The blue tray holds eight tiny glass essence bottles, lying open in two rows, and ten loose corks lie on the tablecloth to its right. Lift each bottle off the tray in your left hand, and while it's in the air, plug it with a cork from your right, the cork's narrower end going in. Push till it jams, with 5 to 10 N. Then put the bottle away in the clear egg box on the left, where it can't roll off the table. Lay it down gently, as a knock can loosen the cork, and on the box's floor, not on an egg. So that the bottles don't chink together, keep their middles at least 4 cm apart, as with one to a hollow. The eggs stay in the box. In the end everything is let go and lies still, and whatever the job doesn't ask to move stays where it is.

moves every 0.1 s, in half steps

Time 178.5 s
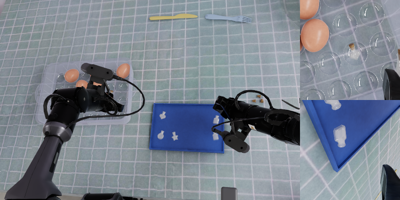C564 R507695324443566549437427525014 L429688335504592538593511464015

R534492530486530497500 L448526476468502502500
R532492530486532497500 L442526476468502500500
R534492530486534497500 L434526479466500498500
R530488530490530499500 L454526475470502498500
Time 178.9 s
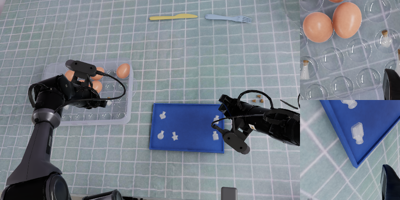C564 R511698323451573548437433539014 L416689337500596530593510465015

R534490530486532497500 L458526477470504494500
R538492527482536495500 L452528479469506492500
R534490526484534497500 L464526476473506492500
R536494524480538497500 L472532478475506490500
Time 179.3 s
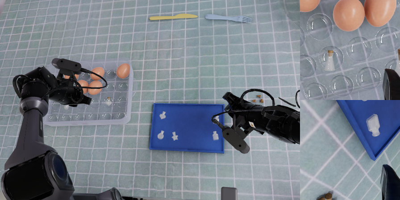C564 R516700323461580546439440553014 L405690338500597522593508465015

R540498521476542496500 L479538479475506490500
R544502521472548494500 L481546483477506490500
R545508519470550494500 L487552483479506489500
R547512517467550492500 L499554482481506489500
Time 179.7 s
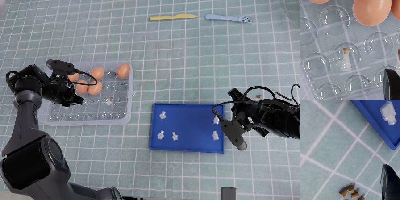C564 R520703323474588540448453571014 L397695339501599517593505465015

R547512515467550492500 L507554483483506489500
R547510515468550494500 L513554487487506491500
R547510515468552494500 L517554491489506493500
R545510515468552494500 L521550488489504493500
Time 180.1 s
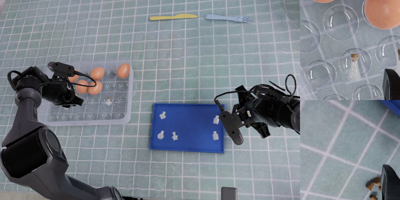C564 R526707322487595528462470587014 L395701341502599516593504464015

R543510513466552494500 L525550482489504491500
R543508511466550494500 L526546476487504491500
R539506509470546496500 L526540474487504491500
R531500510478538498500 L528534474487504491500
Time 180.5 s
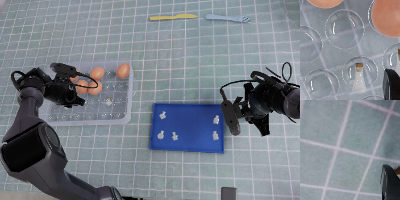C564 R531710322497599513480487597014 L395705343502599517593504464015

R527496512480534499500 L528532474487504491500
R525496514482532499500 L530532472485504491500
R525496512482532499500 L530532472485504491500
R523496512482532499500 L528530472485504491500
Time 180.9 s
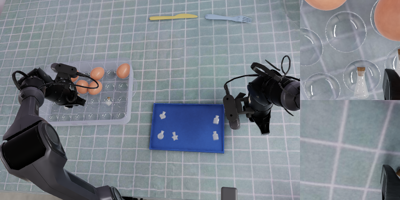C564 R534712321501600504491496599014 L394706343502599516593504464015

R521494513482530499500 L528528472485504491500
R517492513488572503500 L528528472487504491500
R513488513494612504500 L526528472487502491500
R511488513496596504500 L526524472487504491500
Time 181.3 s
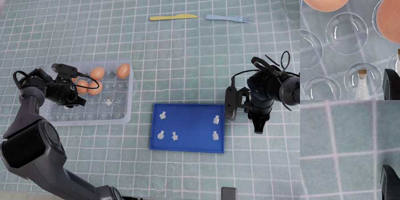C564 R535713321502600499525501597014 L394707344502599516593504464015

R511488513496560502500 L530524470487504491500
R511488513496528502500 L530522470487504491500
R511488513496516502500 L530522470487504491500
R511488513498514502500 L530522468485504491500
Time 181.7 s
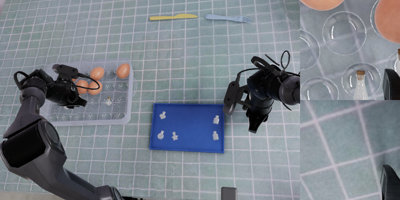C564 R535713321502600498538501593014 L395709343503599515593503463015

R511488513498514502500 L524518472487502493500
R509490511498510502500 L519510481492502495500
R505492508500506502500 L513506489494502496500
R500496504 L510502495
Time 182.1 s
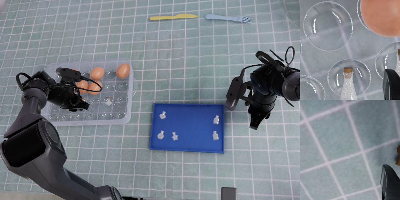C564 R536712323501600497543502590014 L397710340506599512593499462015

L504500498
hold
hold
hold
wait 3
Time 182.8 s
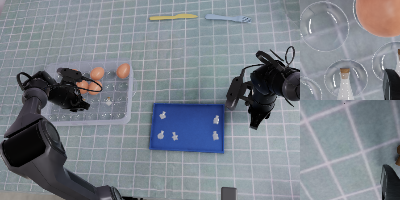C564 R536712323501600497543502590014 L398710340506599511593499462015

R502500504500510500500 L500500500500500500514
R504502504500520500500 L500500500500500500509
R506504506500530500500 L500498500
R506506504500532500500 L500496500
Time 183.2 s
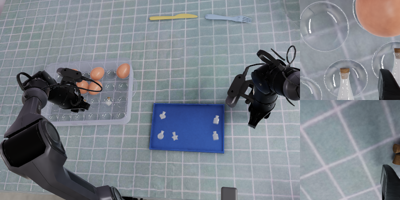C564 R537712323501600497552502585014 L398710340506599511593498462024

R504512504500522500500 L498482504
R502518500500512500500 L496470506504500500500
R502520500 L495448512506500500500
R502522498 L491432519510498499500
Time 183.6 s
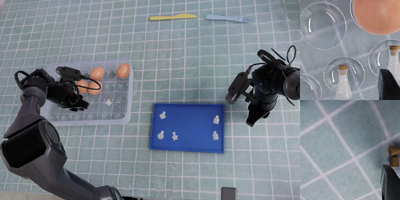C564 R537712324501600498558501581014 L398707340507599510592497462024

R504518496 L491418521510498499500
R504516494 L493416519512498499500
R504512494 L523428506506496498505
R506512494 L552444496504494498505
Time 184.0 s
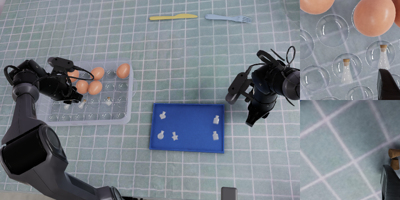C564 R537713324500600498559501581014 L399696342508599513593497462027

R505512492 L556458494502492498500
R504512494 L565474487500492500500
R504510494 L571488479496494502500
R502506496 L578494474494494502500
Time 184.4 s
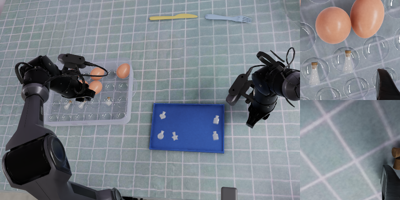C564 R537714323501600497559502581014 L411693341509599512594495465028

L551494482498496504500
L549494483
L557494482500496504500
L573494479
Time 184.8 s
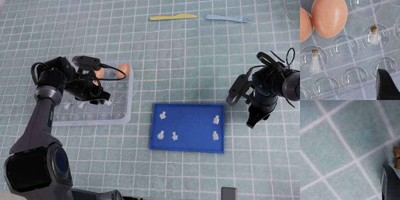C564 R537715323501600497559502581014 L422693337509599509594495466028

L579494480502498504500
L579494480
L577494483504500506500
L577494485506502506500
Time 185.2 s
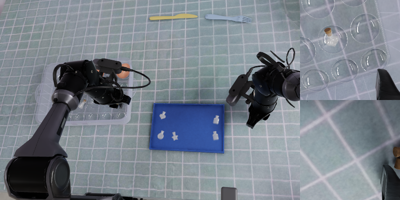C564 R537715323501600497559502581014 L437693332507600506594495465028

L577494487508502503500
L579494486508502503500
L550494497508500501500
L550504497510500501500
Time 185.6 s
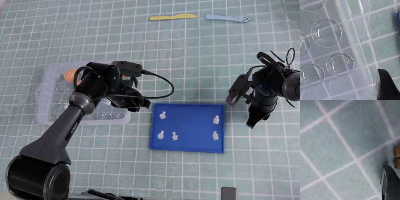C564 R537715323501600497559502581014 L449693329506600506593497463028

L558514496510500501500
L570520491510502501500
L560534496508500501500
L544542499
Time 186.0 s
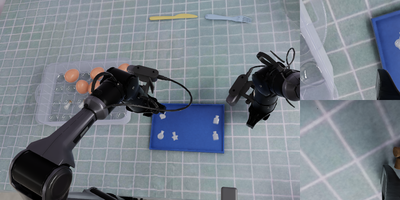C564 R537715323501600497559502581014 L459697326505600509592499462028

L532542504
L526536506
L521526507
L517520507
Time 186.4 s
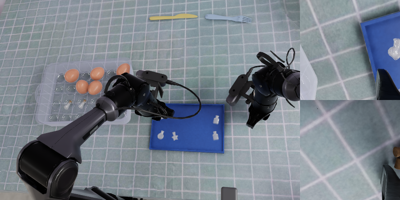C564 R537715323501600497559502581014 L463703325504600509593500463028

L515518507
L513516507
L513516507
L513516507
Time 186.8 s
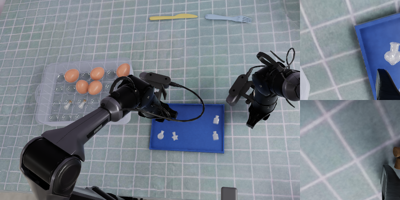C564 R537715323501600497559502581014 L464705325504600509593500463028

L513516507
L508512505
L506506506
L503504508
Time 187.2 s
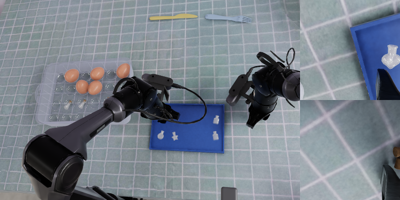C564 R537715323501600497559502581014 L465707325504600509593500463028

L503502508
L503502508
L503502508
L502500506
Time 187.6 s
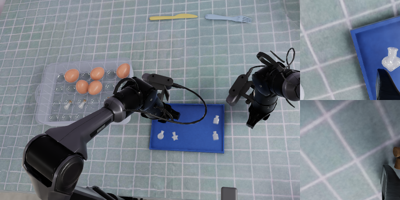C564 R537715323501600497559502581014 L466707326504599510593500463028

L502500504
hold
hold
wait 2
R500500500500500500495 L498506502
